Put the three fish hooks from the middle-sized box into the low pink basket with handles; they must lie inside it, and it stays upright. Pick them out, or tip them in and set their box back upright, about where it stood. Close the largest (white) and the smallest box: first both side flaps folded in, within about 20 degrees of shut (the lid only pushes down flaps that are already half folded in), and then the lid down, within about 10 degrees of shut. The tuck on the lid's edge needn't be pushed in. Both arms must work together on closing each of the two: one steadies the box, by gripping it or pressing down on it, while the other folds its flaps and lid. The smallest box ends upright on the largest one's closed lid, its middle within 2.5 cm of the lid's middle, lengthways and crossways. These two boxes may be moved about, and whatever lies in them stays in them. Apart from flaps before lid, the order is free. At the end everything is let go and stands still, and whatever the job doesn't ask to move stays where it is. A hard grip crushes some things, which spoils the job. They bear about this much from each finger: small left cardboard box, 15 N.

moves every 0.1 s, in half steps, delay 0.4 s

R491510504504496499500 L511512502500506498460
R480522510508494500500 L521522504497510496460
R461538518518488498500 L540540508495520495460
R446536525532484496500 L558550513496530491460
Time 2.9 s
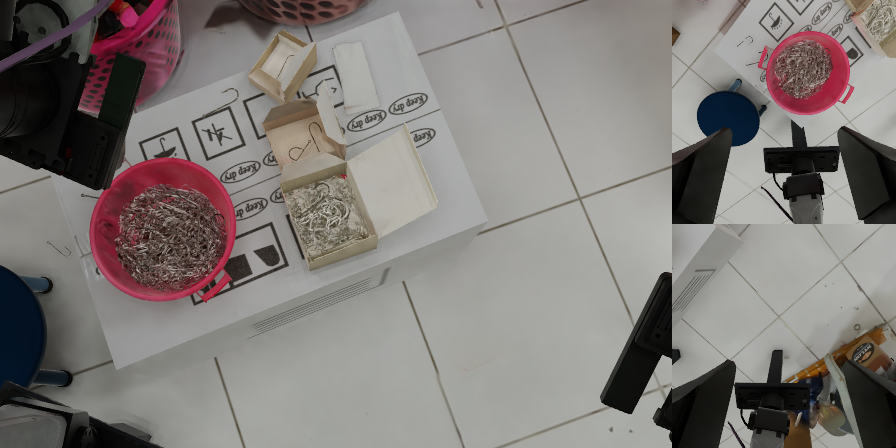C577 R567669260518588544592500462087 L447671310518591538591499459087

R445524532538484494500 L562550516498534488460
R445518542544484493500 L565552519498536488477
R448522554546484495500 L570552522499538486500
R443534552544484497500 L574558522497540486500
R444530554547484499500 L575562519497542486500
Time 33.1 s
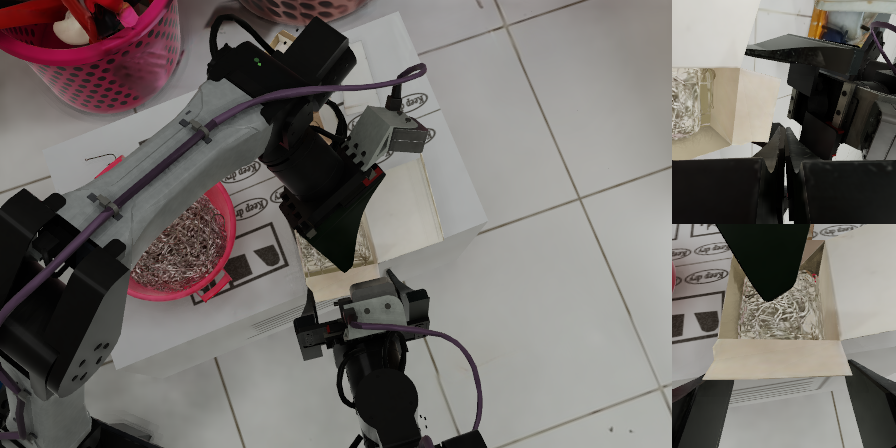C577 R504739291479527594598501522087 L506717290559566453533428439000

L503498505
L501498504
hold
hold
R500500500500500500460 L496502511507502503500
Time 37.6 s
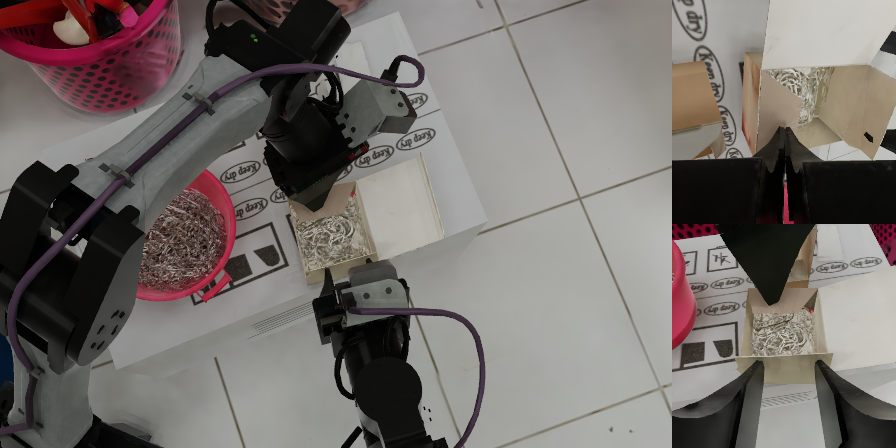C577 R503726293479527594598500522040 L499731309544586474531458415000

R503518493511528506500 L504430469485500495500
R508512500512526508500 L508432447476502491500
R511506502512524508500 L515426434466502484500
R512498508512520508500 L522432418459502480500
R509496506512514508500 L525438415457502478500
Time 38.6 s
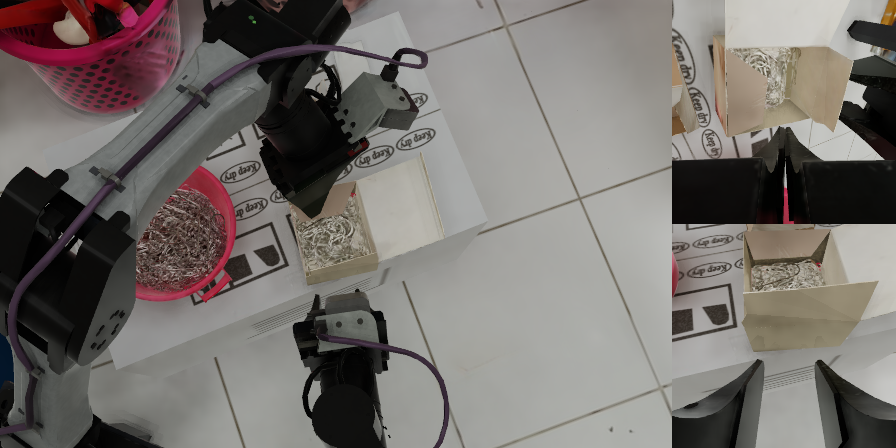C577 R501739287489530595599496513040 L498722305544583465531450419000

R502490508508506509500 L518464439471502486500
R502490508508506509500 L513464446475502487500
R502490508508506509500 L516462450475502487500
R500488508508506509500 L516464448475502487500
R500490508508506509500 L516464448475500487500
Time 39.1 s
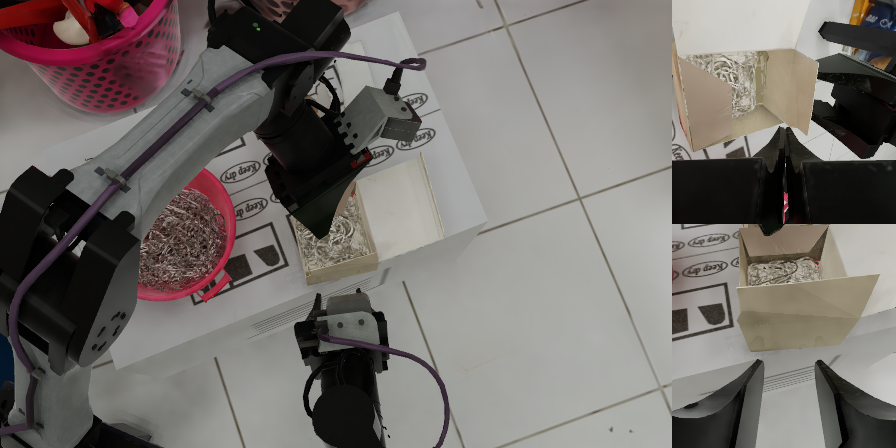C577 R501740287490529595599496512040 L500721299548576457528440425000

R500488508508506509500 L513466452476500491500
R502486508508506509500 L512462461480500490500
R502484508508506509500 L514460467483500489500
R502484508507506507500 L512462467484500491500
R502488508505506505500 L512462467484500491500
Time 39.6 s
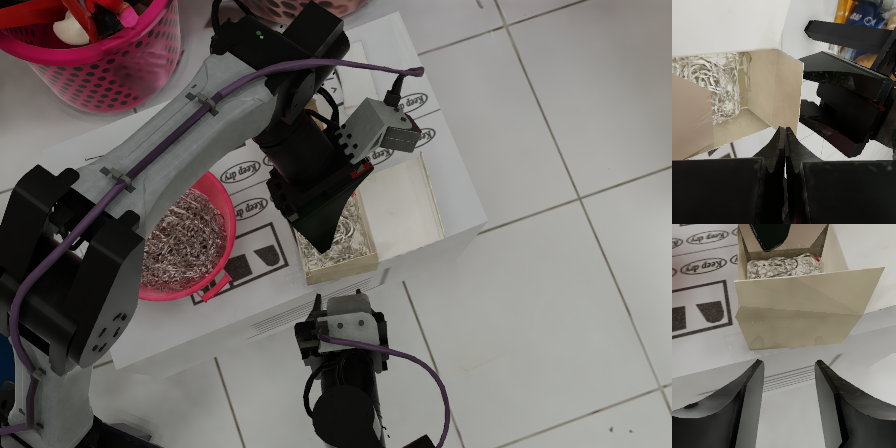C577 R501741287490529595599496512040 L501722296550572452526435429000

R503492505503504504500 L510464469486500493500
R502498502 L508470478489500494500
L503476487493500495500
L503482495
L503486504
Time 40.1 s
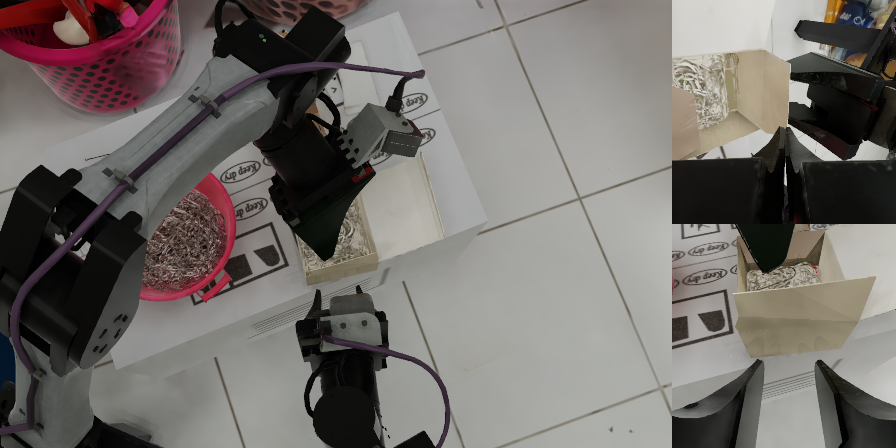C577 R501739288491526596600499510040 L502720293551569449525431432000

L504490507505500497500
L504492507505500497500
L502494508505500497500
L501496506
L501498506
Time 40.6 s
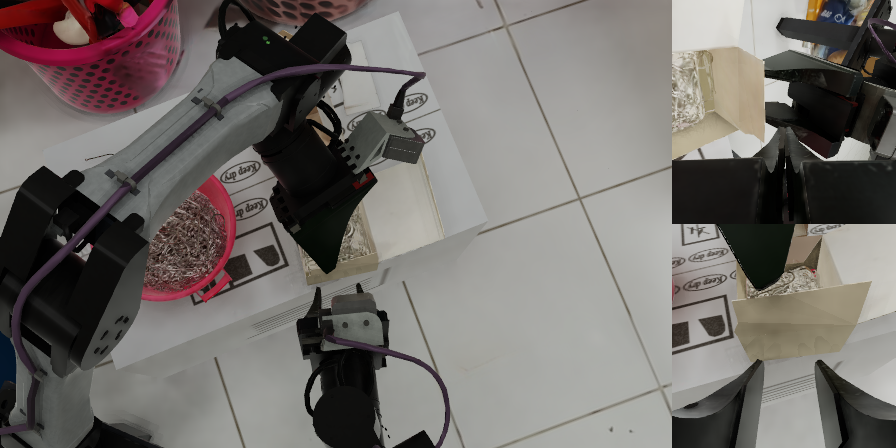C577 R501739289491525596600500509040 L502718290552565444524426437000

L501500504
L501502504
L501502504
L501502504
L501502504
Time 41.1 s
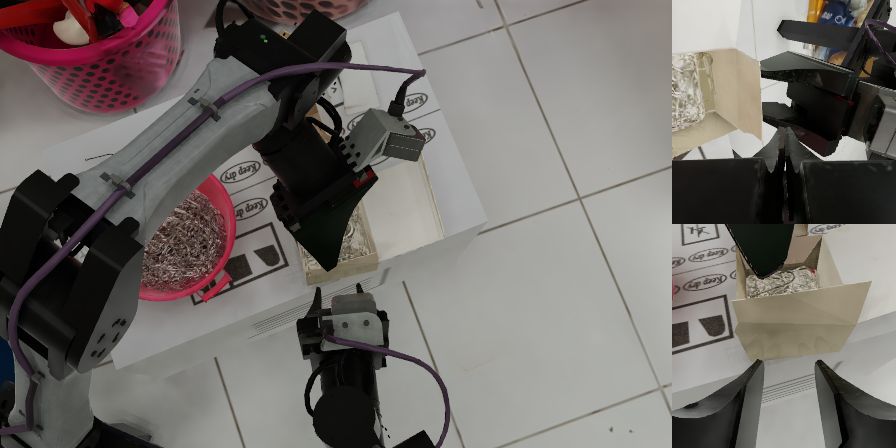C577 R501739289491525596600500509040 L502717290552565445523427435000

L501502504
L501502504
L501502504
L501502504
L501502504
R500502498500500500540
R500502498500500498540
R502502498500500500531
R502498500500500500508
R500498500500500500505
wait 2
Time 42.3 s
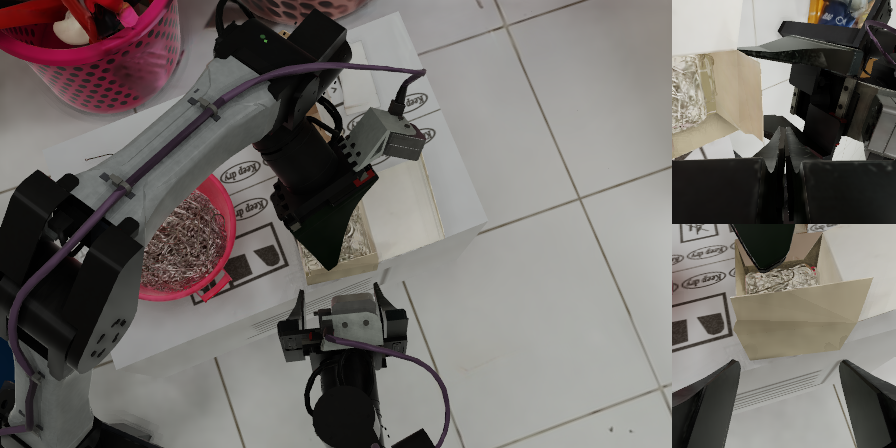C577 R501739289492526596600499509081 L502717291553565446523427435000

hold
R501500506
R500502510
R498504519
R495506527500496500500
R494504530
R491500526
R487500517502494500500
R490502512500494500500
R497500515
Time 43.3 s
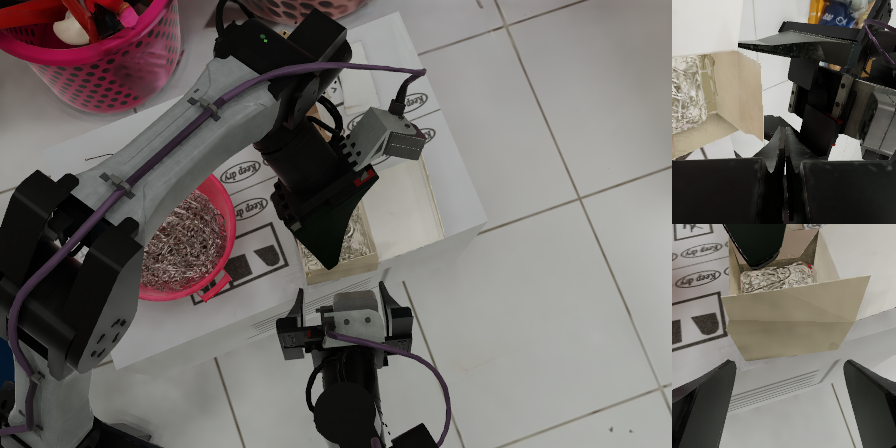C577 R502740290493526596600499508086 L503717291553565446523428435000

R504498518502494502500
R510498518
R509496516502494500500
R505494515504494499500
R503492514504494499500
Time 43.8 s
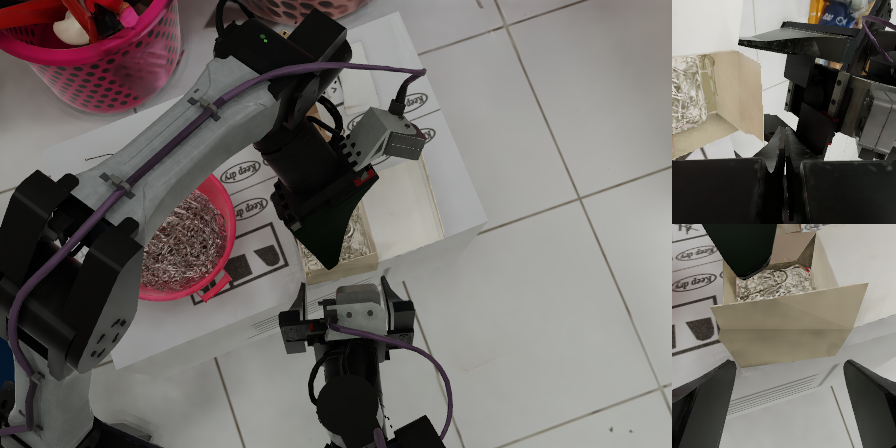C577 R503741291493527596600499507086 L503717291553565446523428435000

R498492513504494499500
R497492513504494501500
R493492514504490501500
R493492518504488501500
R492492520504486499500
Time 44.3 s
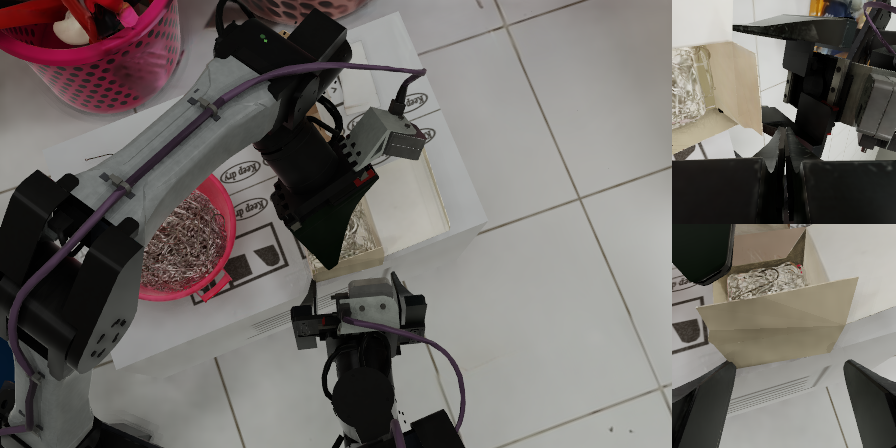C577 R505741292492527596600500508087 L503717291553565446523428435000

R490492520504486499500
R486492523504486499500
R482492524504484501500
R479492525504484501500
R478496523504484499500
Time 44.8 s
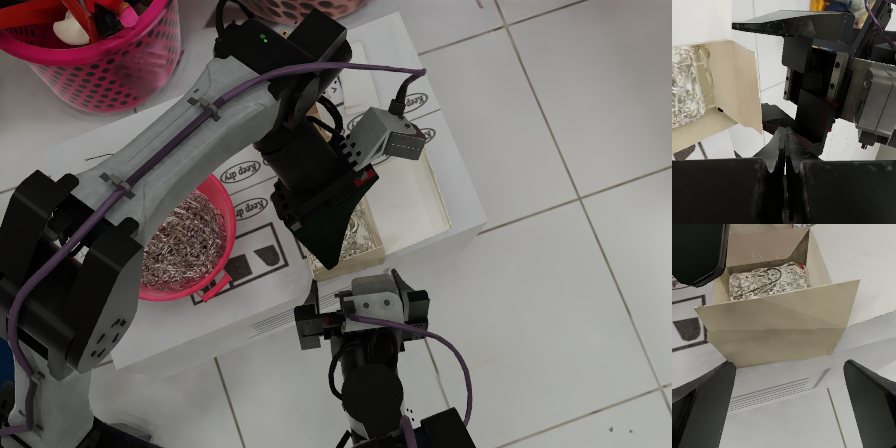C577 R506742293488528595599500512087 L503717291553565446523428435000

R478496521502486500500
R481496518502486500500
R485498515502490500500
R488500513500492500500
R488500513500492500500
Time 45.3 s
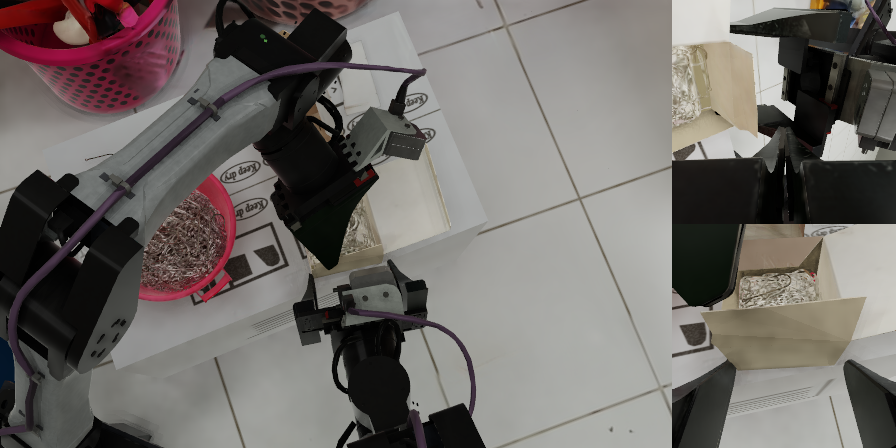C577 R504741295483527595598500518087 L503717291553565446523428435000

R488500511500492500500
R490502510500494500500
R491502508
R495506503
R496504501
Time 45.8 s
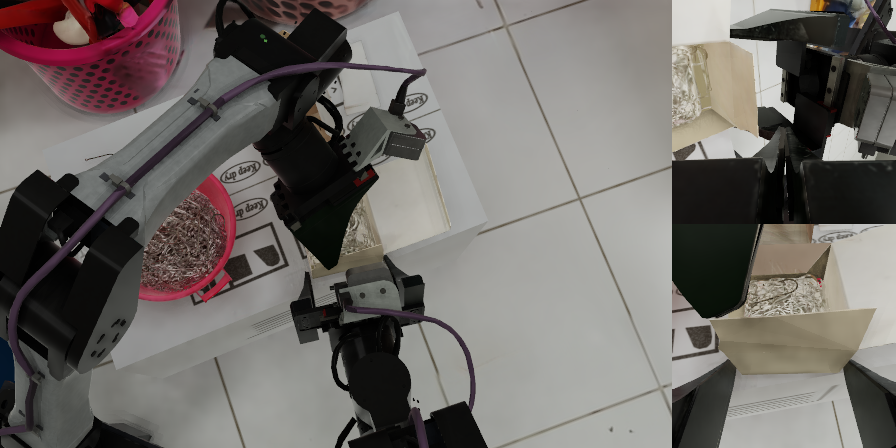C577 R503740295480526595598500520087 L503717291553565446523428435000

R498504498
R498504498
hold
hold
hold
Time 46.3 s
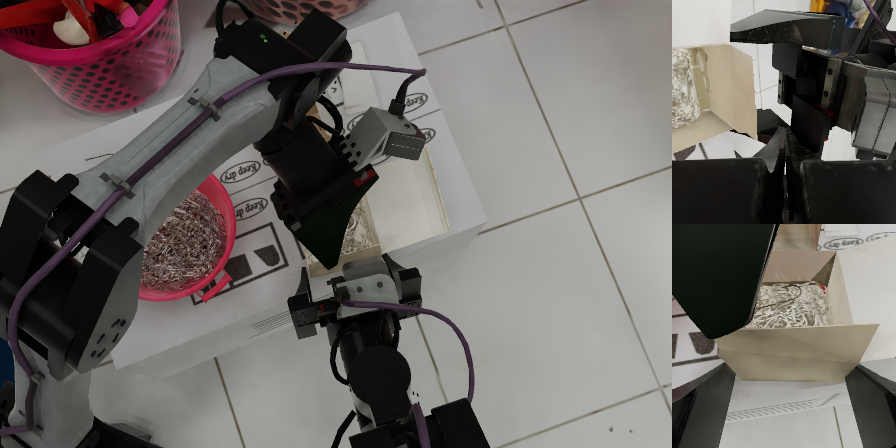C577 R502740297478525594597500522087 L502717291553565446523428435000

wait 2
R500500500500500500495 L500500500500500500506
R500500500500500500495
R500500500500500500493
R500500500500500500493
R500500500500500500493
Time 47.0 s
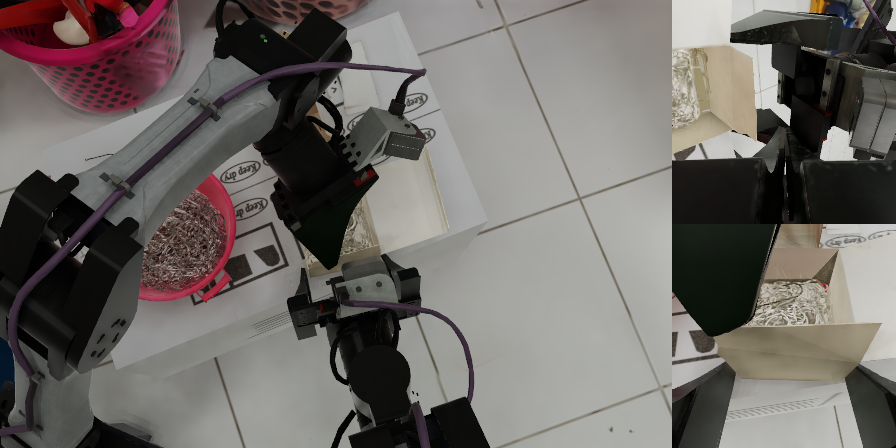C577 R502741297478526594597500523086 L502717291553565446523428435000

R500500500500500500495
R500500500500500500506
L503502493
L506504489
L510506478500498500500
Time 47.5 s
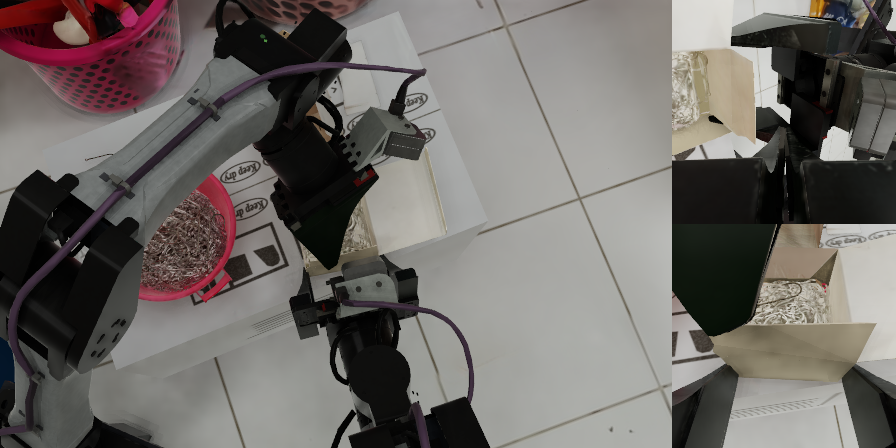C577 R502741297478526594597500523081 L502717291553565446523428435000

L514510467
L512508461496496503500
L512506469496494503500
L508504480496494503500
L503504487496494503500
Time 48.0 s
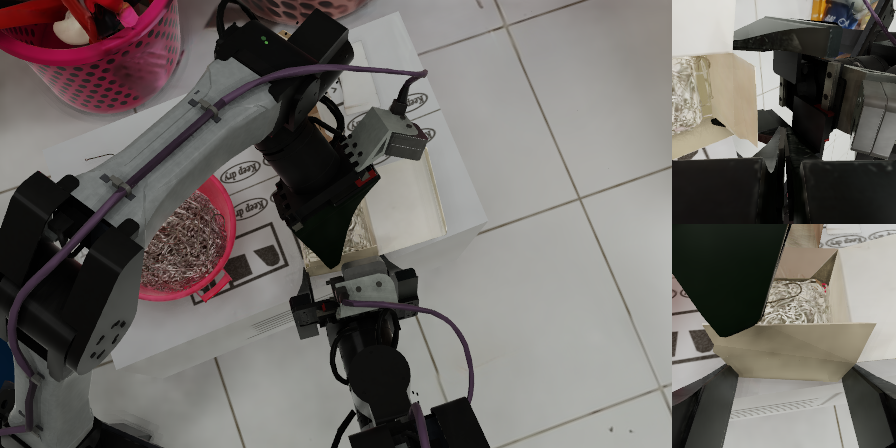C577 R502741297478526594597500523081 L503718290553566446522428434000

L502508487496496503500
L499514486
L499526486
L499538486
L500542488
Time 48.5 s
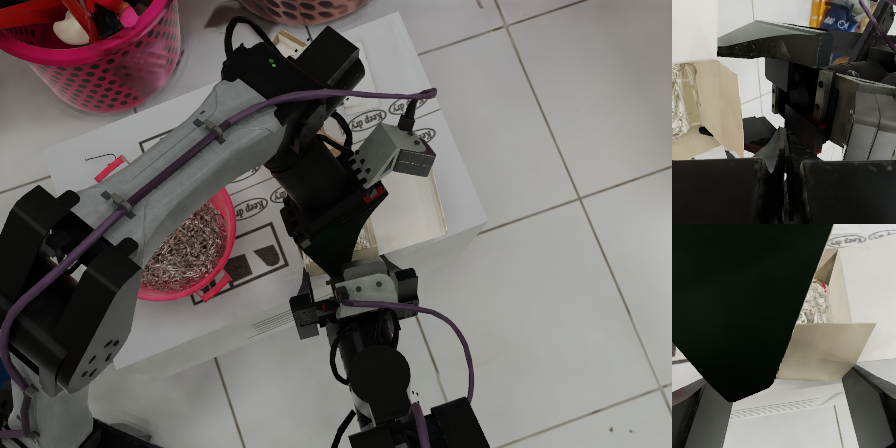C577 R502741297478526594597500523081 L505718287553566447522429433000

L500542488
L500532492
L499526494495498503500
L496522503495498505500
L494520509493498506500
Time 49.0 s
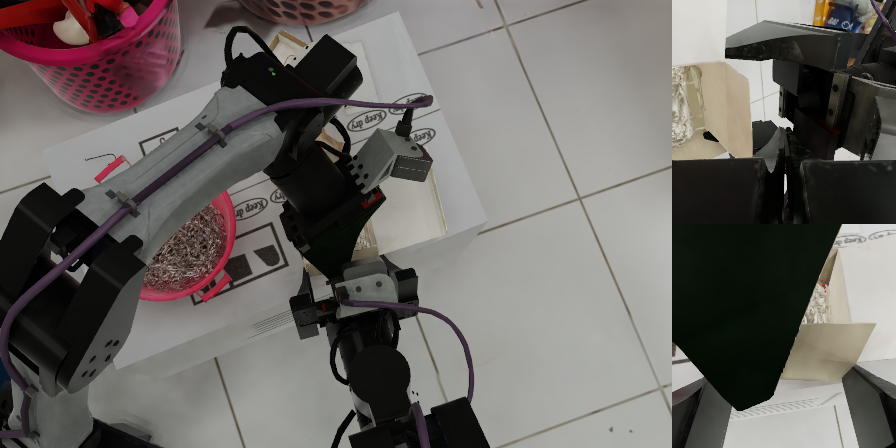C577 R502741297478526594597500523081 L505722287554566448522429433000

L492518520495498505500
L490516529495498505500
L484518530496498509500
L479520527498498511500
L478526523503500514500
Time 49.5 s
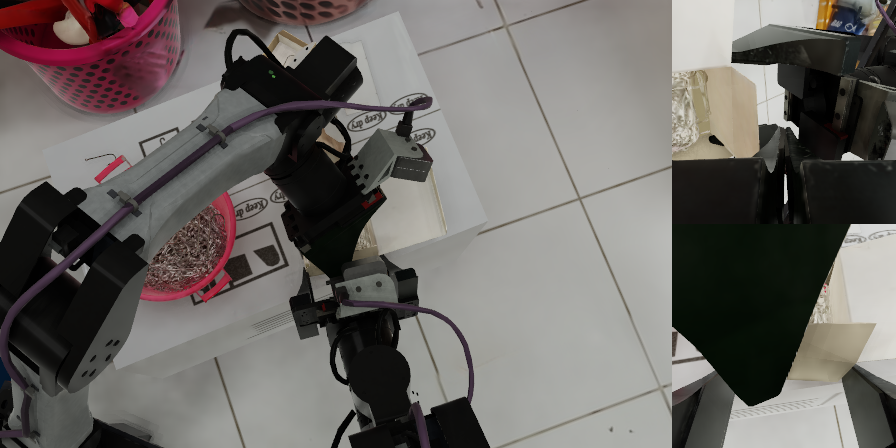C577 R502741297478526594597500523081 L505723288555566449521430432000

L478530523509500514500
L481536524517500515500
L483540528526500515500
L487546527531498514500
L488548523533498512500
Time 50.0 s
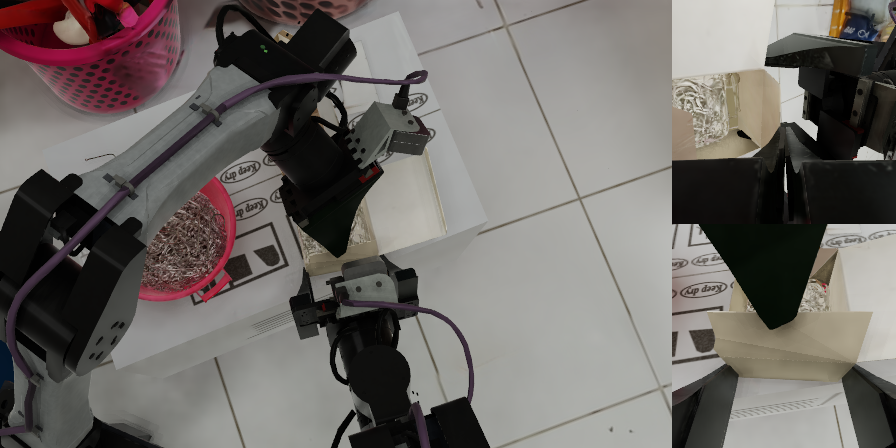C577 R502741297478526594597500523081 L505723295555570454522434428000

L491536516528498508500
L499526515524498505500
L502516510517496503500
L501512504509496504500
L500508500505496503500
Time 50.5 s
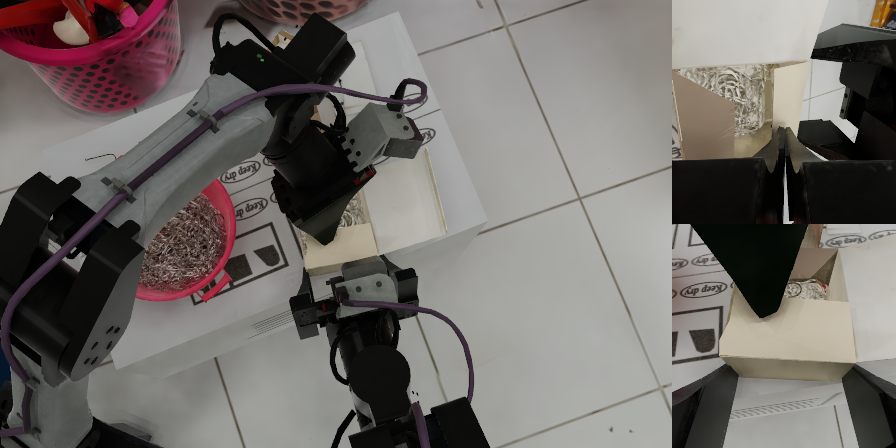C577 R502741297478526594597500523081 L501729300549580465526448419000

L500506498
L498488502
L497472507
L510452518512498508500
L519436523515498511500
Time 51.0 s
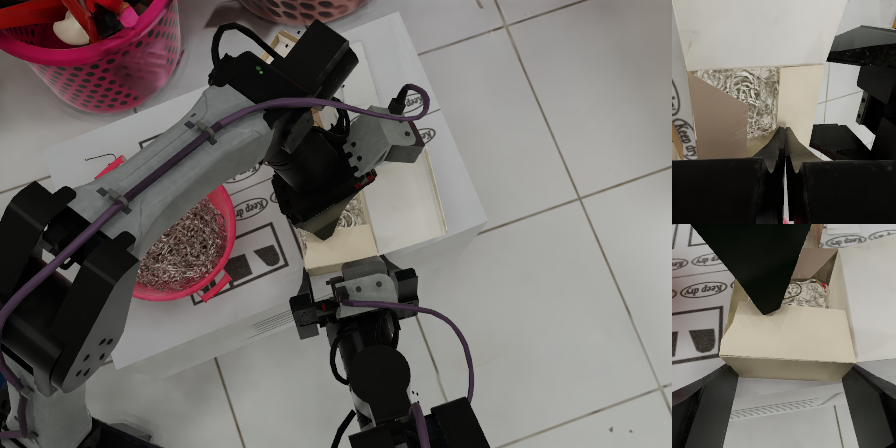C577 R502741297478526594597500523081 L501730301548583470526454415000

L535440521525498521500
L546454513528498529500
R502500500500498500500 L551472510530498539500
R504500497500496500500 L552488514531494543500
R505500495500490500500 L543510522527490541500
R507500493500486500500 L533520522524488538500
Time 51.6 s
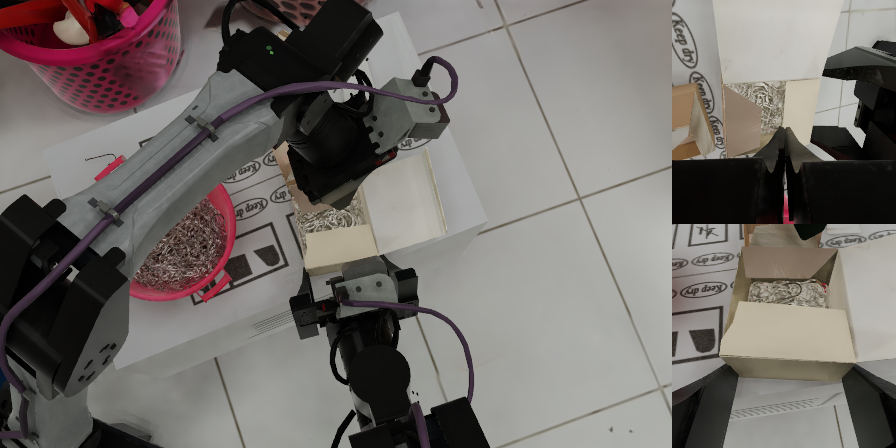C577 R502741297478526594597500523081 L507719307546587482525467409000

R508500490500486500500 L538526525517488525500
R506500489500488498500 L551528528512488510500
R504500489500492498500 L565532529507488496500
R503500487 L575534529506490491500
R502500487 L570534524504492489500
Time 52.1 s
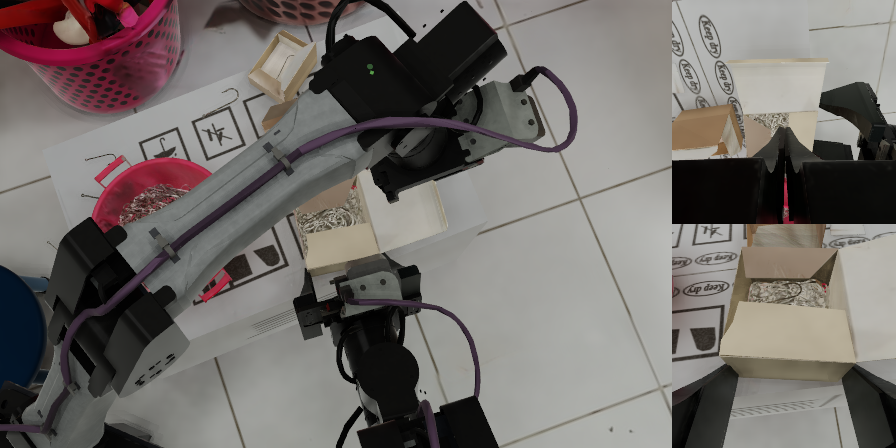C577 R502741297474526593596501527081 L522711310534594502525493403000

R502500487 L572532524505492487500
R502500487 L570530522505492485500
R502500489 L557530521504494489500
R502500491 L544530517502494491500
R503500493 L533546512500494498500
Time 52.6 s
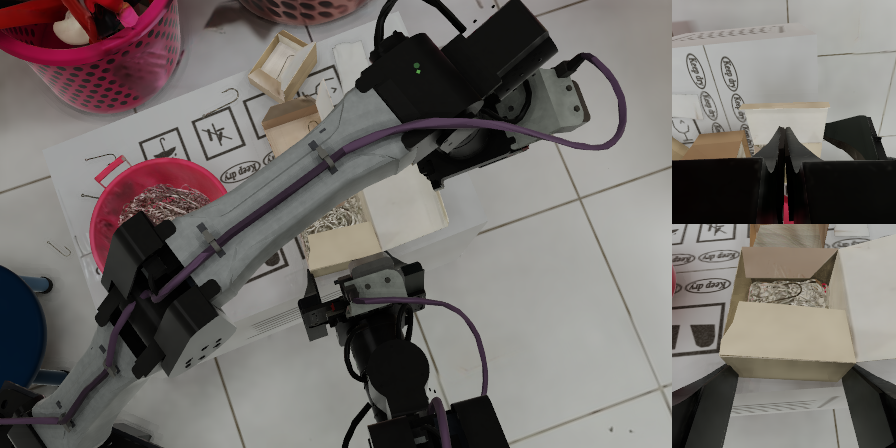C577 R503741297471526592595501530081 L533711315538592508527497404000

R503500495 L526562507497496505500
L524588507496496511500
L522606506495496515500
L515590503495496513500
L513582503497494513500
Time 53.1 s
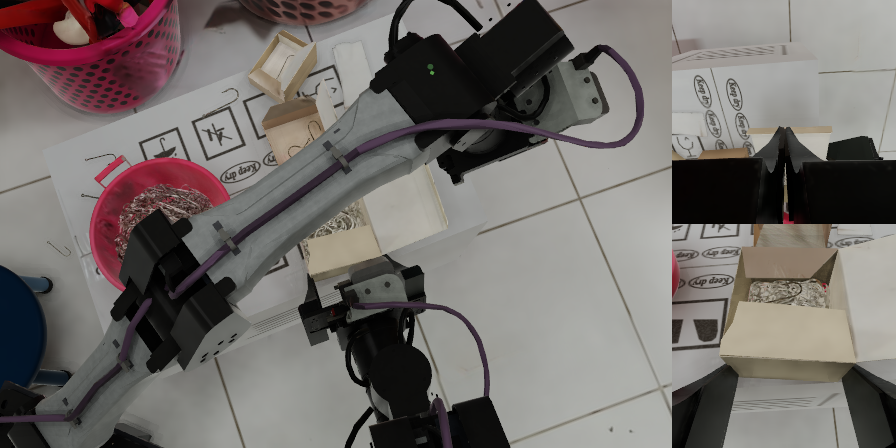C577 R503741295470526592595500531081 L538712317541591510528498404000

L511572506498494513500
L511570506500494512500
L506566501498494513500
L500568498497494513500
L500562498498494511500
